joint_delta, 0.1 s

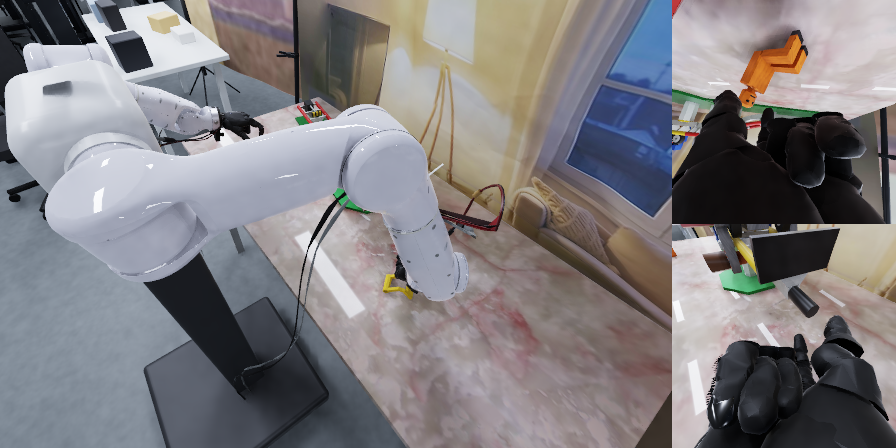R joints 9 -71 -100 -74 -160 27 28, 527 -278 92, 95 29 -14, 27 -47 84, 31, tips -17 -130 180, -15 -173 183, -18 -134 104, -4 -136 98, 14 -135 95. L joints 101 -19 -63 -72 18 -18 30, 411 479 77, 30 -75 -60, 93 37 1, 36, tips 5 130 197, 7 177 185, 1 131 108, 14 131 99, 30 132 94. Camera 39 -550 773, 39 54 -75, 81 -59 0

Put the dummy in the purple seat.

R500500500500500500500503t501499500l500500500 L488484504499507513492496t501501499i500500500
